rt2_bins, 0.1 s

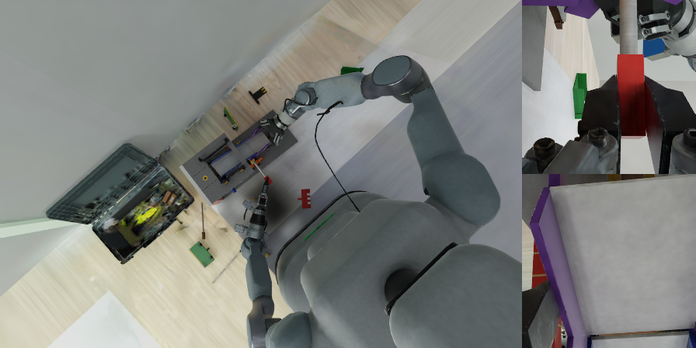R 450 -76 94, 6 75 -66, -100 8 -1, 80. L 308 17 118, 57 -82 0, 1 0 100, 12. Camera 294 68 1283, 4 -4 -100, -68 -74 0

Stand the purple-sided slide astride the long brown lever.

0 128 128 128 128 128 128 156 133 128 128 128 128 128 255
